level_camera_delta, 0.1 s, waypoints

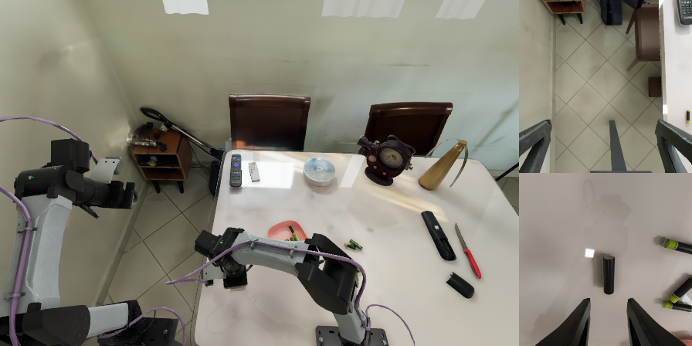R -71 819 262, -1 100 1, -15 -1 99, 30. L -389 580 402, 1 88 48, 100 2 -5, 90. Camera 885, 0 76 64, 100 0 0

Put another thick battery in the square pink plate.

R502506501499501499501 L500500500
